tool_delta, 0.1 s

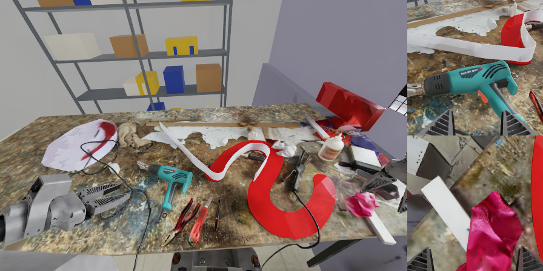R 621 535 281, -3 100 -4, -70 1 71, 91. L -291 446 276, 48 58 66, 81 0 -59, 50. Base. Camera 629, -2 62 79, 100 3 0

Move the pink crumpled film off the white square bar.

R486510496499495512509 L500500500500500500501 B500500500
